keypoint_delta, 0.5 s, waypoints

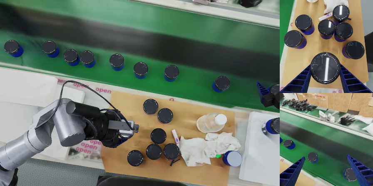R 428 787 214, -25 56 79, 96 1 29, 103. L -49 922 56, 57 82 -5, -9 0 -100, 59. Camera 1023, 0 98 21, 100 0 0

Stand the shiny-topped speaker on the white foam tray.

L485488500505501520498500491
